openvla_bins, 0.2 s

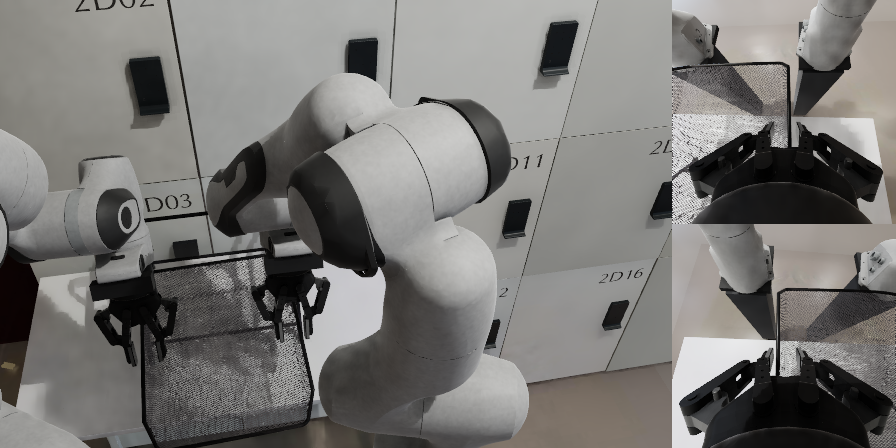R -72 180 1157, 5 96 26, -98 11 -19, 36. L -315 213 1123, 12 95 28, -98 16 -13, 36. Camera 1063, 0 -73 -68

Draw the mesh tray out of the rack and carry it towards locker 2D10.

128 128 128 129 127 128 0 128 128 128 128 128 128 0
